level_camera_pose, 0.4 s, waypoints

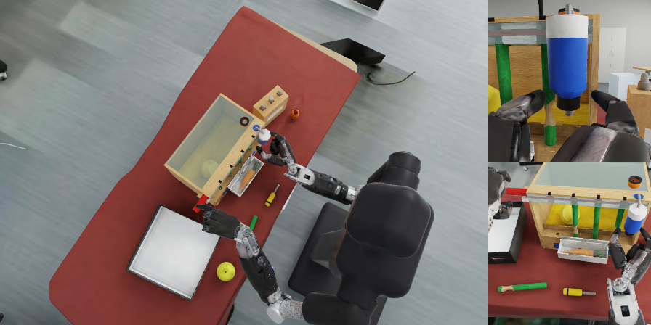R 67 1267 384, -87 -17 46, 47 0 88, 49, tips 19 1 142, 22 75 147, 4 36 87, -12 31 84, -31 30 83. L -130 1173 127, -70 50 51, -40 -87 29, 45, tips 13 8 141, 13 78 147, 15 37 84, 30 31 80, 47 27 75. Camera 1409, 0 97 23, 100 0 0
R517817346413483546547500588049t500500500i500500500m500500500r500500500l500500500 L468793282430550551460413529045t500500500i500500500m500500500r500500500l500500500

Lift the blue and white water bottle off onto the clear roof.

R517817346413483546547500588001t500512500i498489499 L468793282430550551459413529043
